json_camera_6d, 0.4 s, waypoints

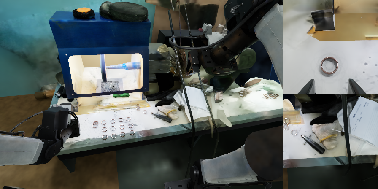R 205 -81 473, -16 32 94, 98 -5 18, 98. L -309 126 602, -22 -10 97, 97 -9 21, 32. Camera 569, 8 -73 -68
{"right": {"position": [0.205, -0.081, 0.473], "rotation": [-0.108, -0.947, 0.303, 0.981, -0.053, 0.184], "gripper": 0.098}, "left": {"position": [-0.309, 0.126, 0.602], "rotation": [-0.071, -0.991, -0.117, 0.973, -0.094, 0.209], "gripper": 0.032}}

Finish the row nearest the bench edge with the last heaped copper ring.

{"right": {"position": [0.205, -0.081, 0.473], "rotation": [-0.108, -0.947, 0.301, 0.981, -0.054, 0.184], "gripper": 0.098}, "left": {"position": [-0.309, 0.129, 0.602], "rotation": [-0.066, -0.992, -0.107, 0.973, -0.088, 0.213], "gripper": 0.032}}
